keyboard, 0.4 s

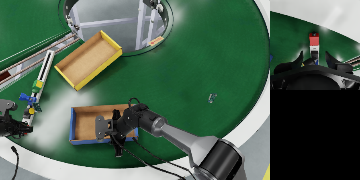R -49 788 227, -40 91 -7, 10 -3 -99, 30. L -390 779 271, 3 90 44, -99 -2 11, 50. Camera 850, 5 88 48, 100 -5 0

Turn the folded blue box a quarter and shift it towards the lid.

R> a16 f15 i1 j2 x30 L> x1
